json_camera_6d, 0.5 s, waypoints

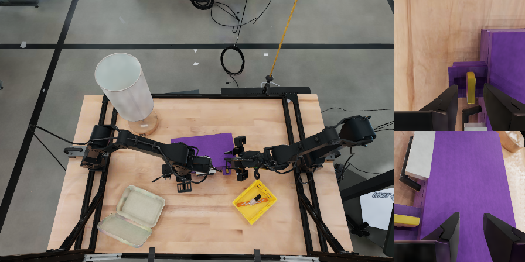R 127 107 1009, -72 -5 69, -10 -98 -17, 19. L -52 181 1003, 2 41 91, -9 -91 41, 22. Camera 1055, -1 -41 -91
{"right": {"position": [0.127, 0.107, 1.009], "rotation": [-0.682, 0.196, -0.705, -0.103, -0.980, -0.173], "gripper": 0.019}, "left": {"position": [-0.052, 0.181, 1.003], "rotation": [-0.996, 0.089, -0.020, -0.089, -0.908, 0.410], "gripper": 0.022}}

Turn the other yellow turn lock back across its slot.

{"right": {"position": [0.129, 0.112, 1.004], "rotation": [-0.742, 0.209, -0.637, -0.178, -0.977, -0.113], "gripper": 0.019}, "left": {"position": [-0.053, 0.177, 0.992], "rotation": [-0.996, 0.088, -0.026, -0.090, -0.908, 0.408], "gripper": 0.018}}
